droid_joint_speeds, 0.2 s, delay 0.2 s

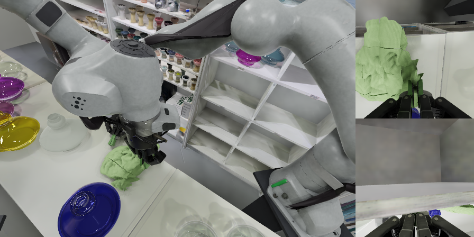R joints 27 64 25 -81 41 107 46, 269 115 14, -82 41 -40, -44 -90 0, 0. L joints -7 26 -62 -137 33 144 -50, 135 0 78, -6 -2 -100, -71 -70 5, 9. Camera -112 2 538, 65 -21 -72, -20 -97 10

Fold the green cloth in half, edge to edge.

[0.00, 0.00, 0.00, 0.00, 0.00, 0.00, 0.00, 1.00, 1.01, 0.48, -0.39, -0.23, -0.28, 0.05, 0.84, 1.00]
